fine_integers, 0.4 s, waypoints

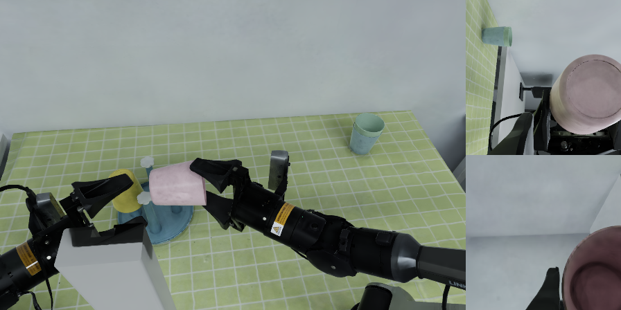R 196 -40 285, 59 81 -4, -4 -2 -100, 75. L 164 73 289, 58 -82 -2, 4 1 100, 100. Camera -130 -55 727, 65 -7 -76, -10 -100 0
19590,-3953,28493,-15471,5223,-4728,7469,16419,7305,28900,15213,5172,4463,10040

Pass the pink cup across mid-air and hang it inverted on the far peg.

19592,-3920,28403,-15429,5236,-4672,6202,18071,5733,28500,15258,5213,4550,8238
